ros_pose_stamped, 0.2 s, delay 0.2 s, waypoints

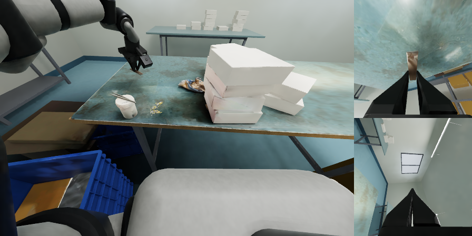R 590 -445 474, 87 -44 23, -17 16 97, 0. L 606 266 83, 20 21 -96, -72 69 0, 17. Base. Camera 64 62 304, 69 -1 -73, 0 -100 2
right_pose: {position: {x: 0.5900, y: -0.4450, z: 0.4735}, orientation: {x: 0.519, y: 0.342, z: 0.386, w: 0.682}}
right_gripper: {position: 0.0000}
left_pose: {position: {x: 0.6059, y: 0.2663, z: 0.0827}, orientation: {x: -0.389, y: 0.909, z: 0.058, w: 0.135}}
left_gripper: {position: 0.0168}
base: {forward: 0.0000, left: 0.0000, turn_left: 0.000}

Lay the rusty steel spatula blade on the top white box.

right_pose: {position: {x: 0.5905, y: -0.4461, z: 0.4736}, orientation: {x: 0.524, y: 0.339, z: 0.387, w: 0.679}}
left_pose: {position: {x: 0.6057, y: 0.2670, z: 0.0832}, orientation: {x: -0.396, y: 0.907, z: 0.058, w: 0.134}}
left_gripper: {position: 0.0085}
